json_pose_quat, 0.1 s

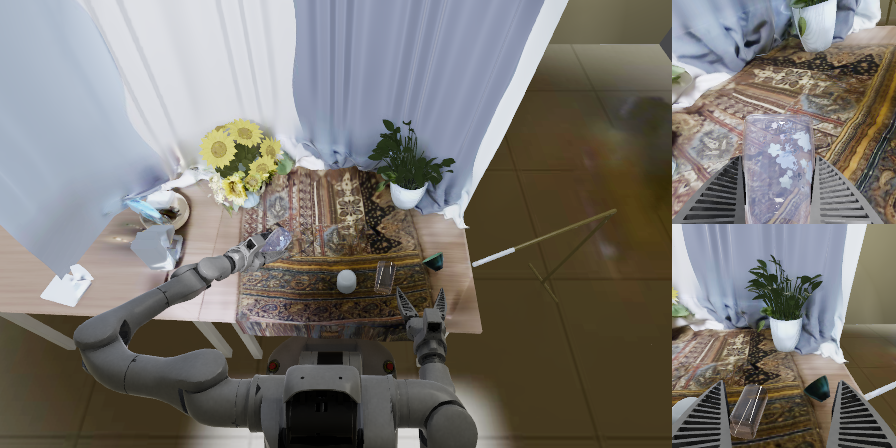R 358 -273 232, 93 -3 -36, -3 -100 1, 119. L 598 192 100, 64 -48 -60, -72 -64 -26, 76. Camera -129 -27 1365, 54 0 -84, 0 -100 0
{"right": {"position": [0.358, -0.273, 0.232], "rotation": [0.012, 0.823, -0.011, 0.568], "gripper": 0.119}, "left": {"position": [0.598, 0.192, 0.100], "rotation": [0.069, 0.792, -0.417, 0.441], "gripper": 0.076}}

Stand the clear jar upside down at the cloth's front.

{"left": {"position": [0.581, 0.192, 0.100], "rotation": [0.090, 0.778, -0.366, 0.504], "gripper": 0.036}}
